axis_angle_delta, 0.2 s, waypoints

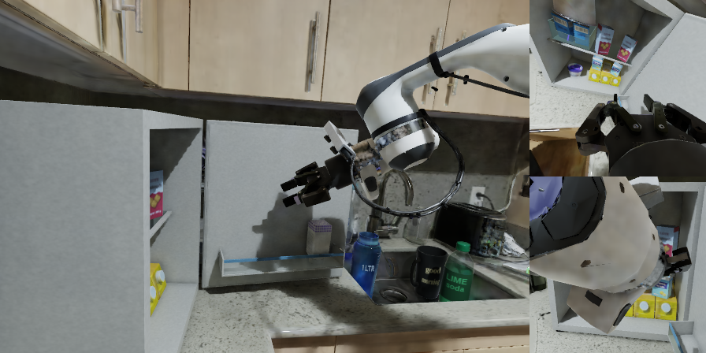R 560 -61 334, 75 46 -48, 64 -69 33, 62. Camera 164 495 489, 63 -76 -17, -76 -65 6

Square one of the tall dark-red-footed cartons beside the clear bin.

position: -2.3 7.3 0.0; rotation: 0.96 0.25 0.15 14.5; gripper: 7.6
